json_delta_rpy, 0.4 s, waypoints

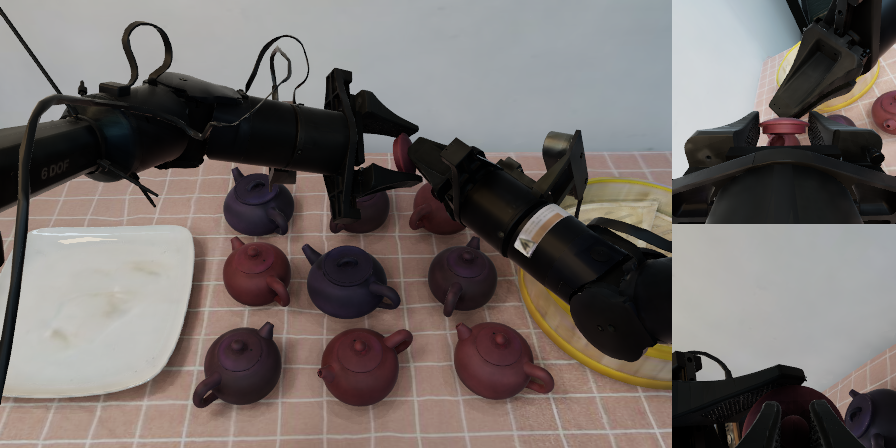R 432 -51 208, 82 56 -5, 23 -42 -88, 12. L 438 -31 203, 26 -88 -40, -87 -3 -49, 45. Camera 17 33 554, 69 1 -73, 0 -100 -1

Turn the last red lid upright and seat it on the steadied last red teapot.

{"right": {"position": {"x": -1.2, "y": 1.5, "z": 0.5}, "rotation": {"roll": -0.1, "pitch": -0.2, "yaw": 0.3}, "grip": 0.07}, "left": {"position": {"x": -0.1, "y": -0.7, "z": 0.0}, "grip": 0.62}}
